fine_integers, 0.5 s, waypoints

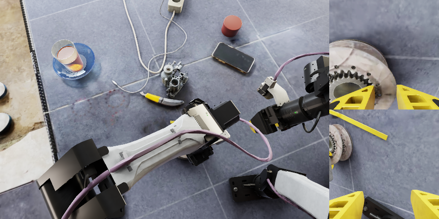R 170 -246 111, -1 47 -88, 25 -86 -45, 49. L 121 -61 50, -14 -7 -99, -91 -39 16, 22. Camera 59 34 694, 30 -4 -95, -12 -99 0
17023,-24622,11128,-26377,-3385,-766,4919,12147,-6126,5003,25065,-16487,-1229,2221

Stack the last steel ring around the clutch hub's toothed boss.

17031,-24628,11132,-26385,-3410,-777,4856,12096,-6109,4868,25048,-16474,-1269,3426
